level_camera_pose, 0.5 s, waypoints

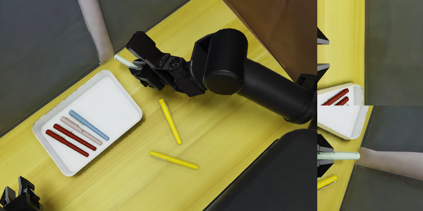R -59 771 280, -58 73 36, 52 0 85, 12. L -339 743 -35, -44 71 55, 78 -1 63, 31. Camera 857, 0 98 22, 100 0 0
R485693320442573536552500585012 L415686241456571555578499563031

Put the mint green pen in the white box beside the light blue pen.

R462698294441573535560510580000 L415686241456571555578499563030
